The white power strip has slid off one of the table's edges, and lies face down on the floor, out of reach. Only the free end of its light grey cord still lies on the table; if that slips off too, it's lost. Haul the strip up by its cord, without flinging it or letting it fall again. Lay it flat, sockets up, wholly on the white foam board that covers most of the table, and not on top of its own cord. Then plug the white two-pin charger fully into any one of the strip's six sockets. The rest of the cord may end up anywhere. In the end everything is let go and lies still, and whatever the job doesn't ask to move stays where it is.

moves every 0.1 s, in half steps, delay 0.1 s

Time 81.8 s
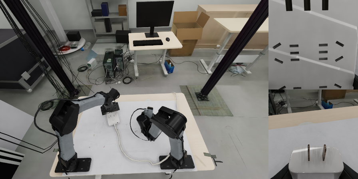C549 R526693365520530593598498479047 L452695365494598520595499532085

R499506504 L496520491
R499506504 L496520491
R499504504 L496520491
R497504504 L496520491
R498504502 L496520491
R498504500 L496520491
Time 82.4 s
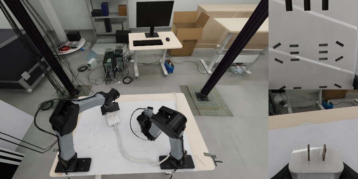C549 R526693365520530593598498479047 L452695365494598520595499532085

R498504500 L496520491
R498504500 L496520491
R498504500 L496520491
R498504500 L496520491
R500504500 L496520491
R498504500 L496520491
R498504500 L496520491
R498504500 L496520491
R500504500 L496520491
R500504500 L496520491
R500504500 L496520491
R500504500 L496520491
R500504500 L496520491
R498500498496500501490 L496516491
R497496495492500500490 L496514491
R496482491483500503490 L496506491
R495472485475498503490 L493498493498500502490
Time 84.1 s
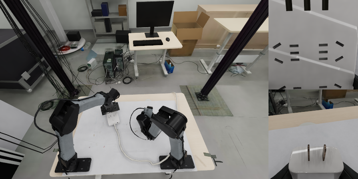C549 R526692366520532593598498480047 L452695365494598520595499532085

R492464480470500506490 L493488494
R488468477468502508490 L493480494
R488488469456504505490 L489474494500500500490
R490504461448504504490 L486468491502502498490
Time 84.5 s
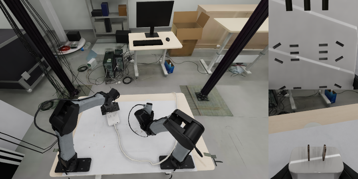C549 R523686365517544588598500481047 L452695365494598520595499532085

R487512454442502504490 L475466485500510498490
R486514450442502506490 L466466477500516498490
R485514446441502508490 L464468474502522498490
R482510447443504509490 L468468475503526495490
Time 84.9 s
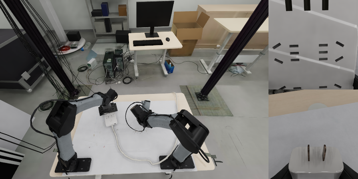C549 R518687362515566573598499481047 L447695363493598519596501529086

R484512448441504508490 L474468478506528493490
R484516448442504506490 L475470483506530493490
R485518446440504506490 L479470483508530491490
R487516446440504506490 L480470486508532491490
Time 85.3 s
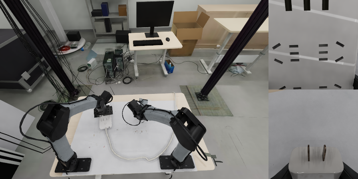C549 R513687357510584553598500481047 L440694357494598518598503519085

R485512446440504506490 L481470484508532491490
R483508445442502506490 L480470486508534491490
R483506443442502506490 L484472489508532489490
R483504443440502506490 L487474491508530489490
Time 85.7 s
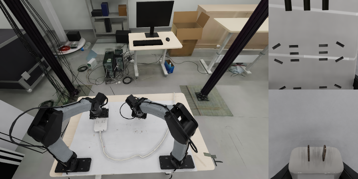C549 R508689352506596528598500480047 L433694353496598518600503508085

R483504445440502506490 L496482497508524491490
R483506445440502506490 L504488501508520491490
R487510444444500505490 L509494504508514491490
R489514445448498504490 L509498504508512491490
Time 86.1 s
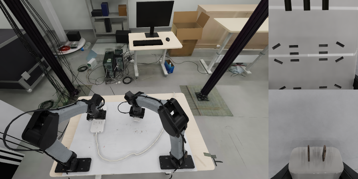C549 R503691349500600501598500479047 L430695351498598519600501501085

R494516448454498503490 L508500502505510495490
R497514456461498502490 L506502499505510497490
R499510463467498501490 L506502499505510497490
R502502472477498501490 L506504499505510497490
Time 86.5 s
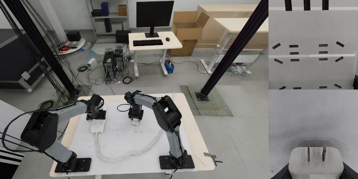C549 R500695344497598482598499478047 L430695351500598519600499501085

R503500474482498498490 L506504499504510499490
R507502477486498497490 L506504499502510498490
R506508479486498497490 L506504499502510498490
R508506479489498496490 L506504499502510498490
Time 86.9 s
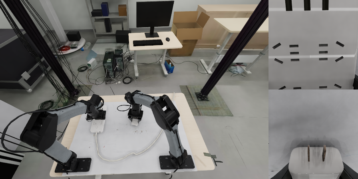C549 R499696343495597476598500478047 L430695351501598520600499501085

R510510482491498496490 L506504499502510498490
R512514482491496494490 L506504499502510498490
R512514482491496494490 L506504499502510498490
R512514482491498494490 L506504499502510498490
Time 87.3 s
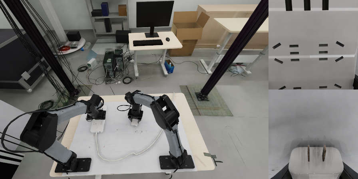C549 R499697343494597475598500478047 L430695351501598520600499501085

R511512484493498493490 L506504499502510498490
R511512484493498493490 L506504499502510498490
R513512484493498493490 L506504499502510498490
R513512484493498493490 L506504499502510498490
R513512484493498493490 L506502499502510498490
R511512484493498493490 L506504499502510498490
R513512484493498493490 L506504499502510498490
R513512484493498493490 L506504499502510498490
R513512484493498493490 L506502499502510498490
R513512484493498493490 L506504499502510498490
R513512484493498493490 L506504499502510498490
R513512484493498493490 L506504499502510498490
R510504492497498495528 L504500501502510498514
R510496502501500496528 L500498500502510498514
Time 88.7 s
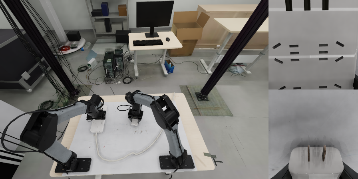C549 R499697343493596474598501478048 L430695351501598520600499500085

R508496502501500496525 L500498500502510498513
R508492502 L502496502503506496500
R506472499507498495500 L505482505503504496500
R506450499511498496500 L507470506503502495500
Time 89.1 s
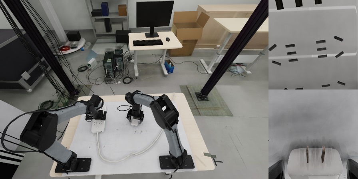C549 R499697343494596474598500478074 L430696351500598520600500497098

R512412500518498493500 L507438504503502495500
R516374501526496495500 L509406508505502495500
R544364505534496495500 L534390505514504493500
R573376503536496495500 L554394495520506494500
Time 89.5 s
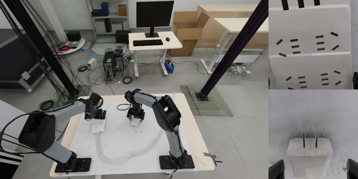C549 R501690344497598480598499480074 L430689351500598520600500497098

R598414498530496492500 L574424476520506494490
R609448496523496488500 L586446471522506494490
R606466501521496488500 L584456477524502493494
R573472503518494491500 L559464490522496494500
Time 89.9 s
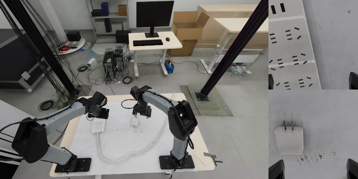C549 R513678344498600494598500480074 L441680347503596528599500489089

R568468506522492494500 L558468494524494493493
R572464509525492497500 L567470493526496491493
R586462508527492495500 L582466488531498490500
R565464509523494497500 L562468494525498489500
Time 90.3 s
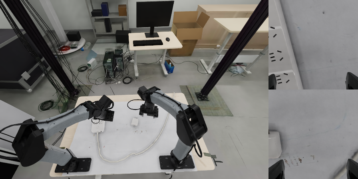C549 R525676343501600500598499481074 L452677344504593536599501486082

R563464511525492497500 L559470500525496489494
R569468510526492495500 L563474501527496489494
R584468507526492495500 L580476496531500490500
R594462511530494494500 L591486494529500490500
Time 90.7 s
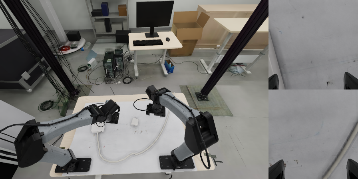C549 R535673344502600508598499482074 L462675341507589545599501483076

R591460513530490494500 L587494502526498491500
R590462510530488494500 L586494508525496489500
R587464512528488492500 L594490511525496487500
R585464511528488492500 L600490512528498483500
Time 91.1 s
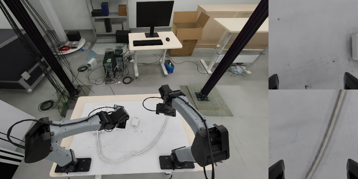C549 R551669344504598518598500482074 L473679338507585552598504480076

R573468511526488491500 L593490513526498483500
R553472509524488495500 L583492511524498484500
R531476508519488496500 L575486513522498484500
R516478510515490497500 L569484512520498484500
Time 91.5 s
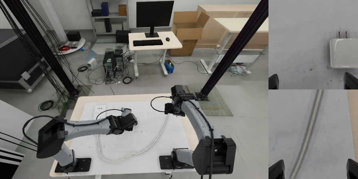C549 R563667345507596526598498483074 L485682338510580559597504478076

R511480508515492499500 L559482510517498485500
R509480508515494499500 L551482510515498487500
R507480506515496499500 L545482509513498488500
R503480505512496500500 L541482508513498488500
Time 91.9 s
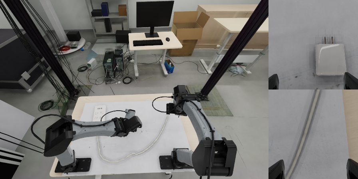C549 R565666345507596528599497486074 L491684338511577563597504477076

R501482504512498500500 L540482506511498488500
R501482504510498500500 L540482504511498488500
R499482506510498500500 L540482504511500488500
R499482506510498500500 L536482505508500489500
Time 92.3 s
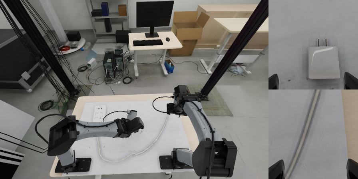C549 R566666345507596528599497487074 L494685338512575565597504477076

R499484504510500500500 L529480506508498489500
R499482506510500500500 L525478507506498489500
R499482506510500500500 L524478505506498491500
R499482506510500500500 L522480504506498491500
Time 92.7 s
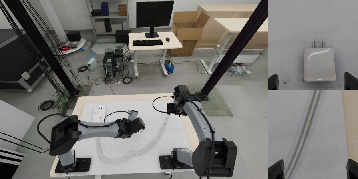C549 R566666345507596528599497487074 L495685338513574566597504477076

R499482506512500500500 L522480504506498491500
R499482506512500500500 L520482502504500491500
R499484504510500500500 L520482502504500491500
R499488504508500502500 L520482502504500491500
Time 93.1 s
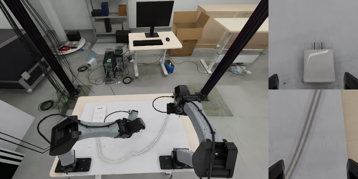C549 R566666346507595530599497487074 L496684338513573567597504478076

R500490502506500501500 L518482502504500491500
R500490502506500501500 L518482502504500493500
R500490502506500499500 L518482502504500493500
R500490502506500499500 L518482502504500493500
R500490502506500499500 L518484502504500493500
R500490502506500501500 L518484502504500493500
R500490502508500502500 L516484501504500493500
R500490502506500501500 L516486501504500493500
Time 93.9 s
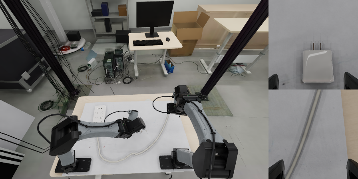C549 R565665346506595530599497487074 L496684339513573567597503477076

R500492502506500501500 L516486501504500493500
R500492502 L516486501504500493500
R500492502 L514486501504498493500
R500492502 L514486501504498493500
R500492502 L512486502503498495500
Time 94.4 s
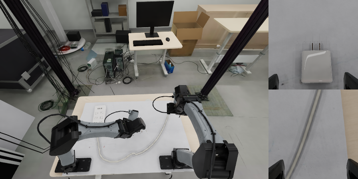C549 R565665346506595531599498487074 L497684338514573567597502477076

R500492502 L512488502
R502494502 L509490504
R502496502 L508492502
L506494501
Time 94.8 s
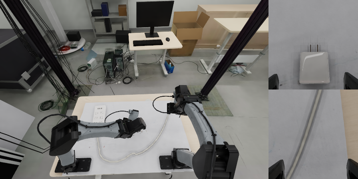C549 R565664346506594532599498487074 L497683339514572568597501478076

L506494501
L506494501
L507502506
L506512509
L509534518500502498500
L507548526
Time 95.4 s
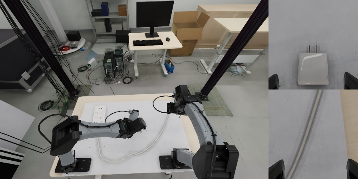C549 R565664346506594533599498487074 L498684339515572568598501478076

L504542519
L497548514
L498546508
L497544504
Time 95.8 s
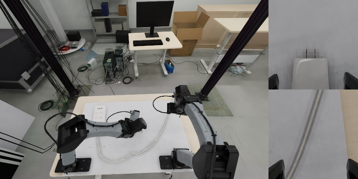C549 R565664346506594533599498487074 L500689342515571569598500478076

L495544503
L496538501
L496536501
L494530499
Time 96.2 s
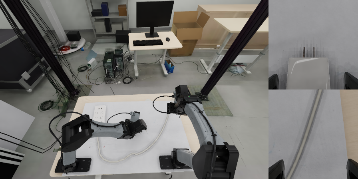C549 R565664346506594533599498487074 L500694342515571569598500478076

L489530496495504503500
L487528493493504505500
L484530490493504507500
L484532490490504508500
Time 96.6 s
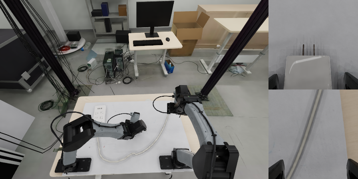C549 R565664346506594533599498487074 L500696342515571569598500478076

L484528490491504506500
L486526491493504507500
L485522493493504507500
L487522493493504505500
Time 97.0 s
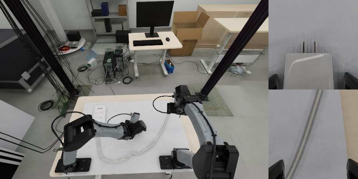C549 R565664346506594533599498487074 L500697342515571569598501478076

L487522493493504505460
L487520493493504505460
L487520493493504505460
L487520493493504505460
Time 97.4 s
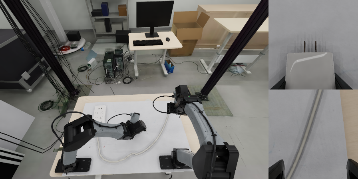C549 R565664346506594533599498487074 L500697342515571568598501478047

L487520493493504505460
L487520493493504505460
L487520493493504505490
L487520493493502505490
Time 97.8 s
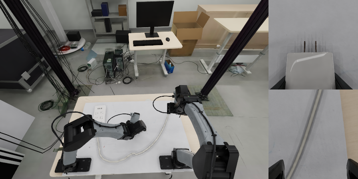C549 R565664346506594533599498487074 L500697342516571569597501477047

L486520491493502505490
L486520491493502505490
L486520491493502505490
L486520491491502506490
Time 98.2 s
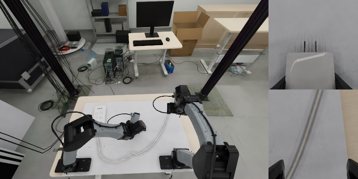C549 R565664346506594533599498487074 L500697342516571569597501477047

L486520491491502506490
L486520491491502506490
L486520491491502506490
L486520491491502506490
L486520491491502506490
L485518493493502507490
L485504493491500504490
L485488493489498504490
L485448493484492499490
L487408491481488494490
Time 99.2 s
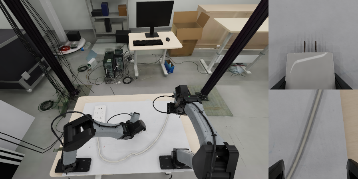C549 R565664346506594533599498487074 L499697342516572567597501477047

L489378494480482486490
L496358499484478478490
L485376503483472474490
L471408502477468473490
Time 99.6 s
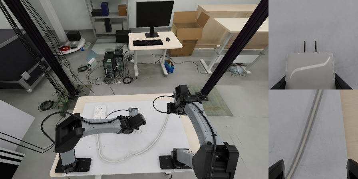C549 R565664346506594533599498487074 L497684341514579560599495484047

L457444499473464472490
L455460501472462470490
L461460500472462466490
L463460501473462464490
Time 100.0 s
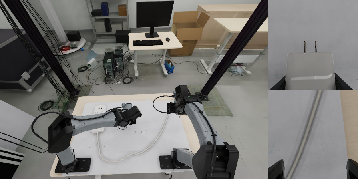C549 R565664346506594533599498487074 L490679343512586550599485503047

L463462501473462464490
L462468498473464464490
L462470496472464466490
L464470497472464466490
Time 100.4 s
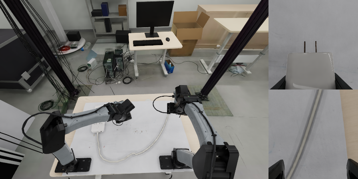C549 R565664346506594533599498487074 L483677344515591539593473525047

L466468497474464466490
L466468497475464464490
L464470497474464466490
L466470497473466464490
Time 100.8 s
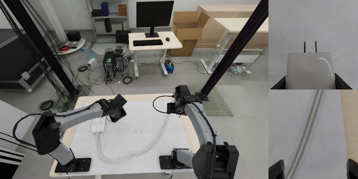C549 R565664346506594533599498487074 L475676345521593529582467547047

L468470497473466464490
L468470496472466466490
L468468496474466466490
L468468496474466466490
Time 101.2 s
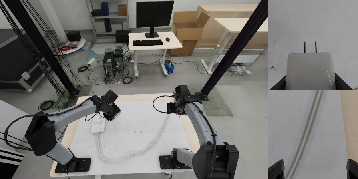C549 R565664346506594533599498487074 L467676346529594520566465566047

L466468495474466466490
L468468497472468466490
L468468496472468466490
L470468496473468464490
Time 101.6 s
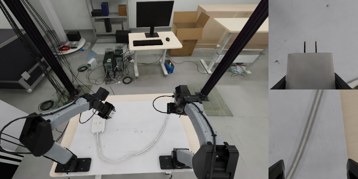C549 R565664346506594533599498487074 L459675348538591513548469582047

L469470492472468466490
L471468494473468464490
L471466494472468466490
L471466494472468466490
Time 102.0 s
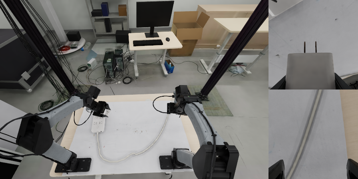C549 R565664346506594533599498487074 L451674350549587508527476593047

L464476495472468466490
L460484494472470466490
L475488493479480473490
L483494492482486476490
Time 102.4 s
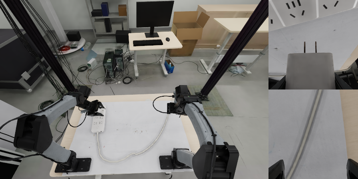C549 R565664346506594533599498487074 L442673351559580508506486599047

L487500493484488478490
L486504491484490480490
L483502494487490483490
L491498494491494486490
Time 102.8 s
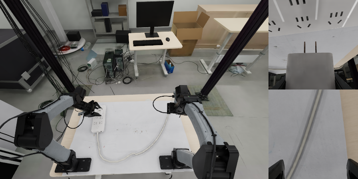C549 R565664346506594533599498487074 L438675351564577507497493600047

L497496493493496486490
L497496493492496488490
L495498493492496488490
L495498493492496488490
